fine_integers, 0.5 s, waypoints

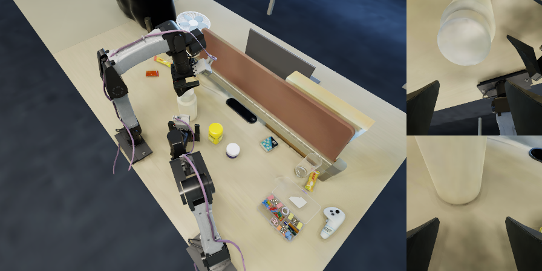R 240 194 65, 74 66 -15, 67 -74 4, 87. L 274 287 237, 14 0 -99, -47 -88 -7, 87. Camera -23 -273 877, 30 41 -86, 79 -61 -1
24006,19440,6493,-19424,-7897,-17030,8671,27418,28695,23711,-30054,7616,-2052,8661

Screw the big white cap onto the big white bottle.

24279,20748,8311,-18938,-7434,-17464,8700,26346,28910,24771,-30033,7330,-2491,8700
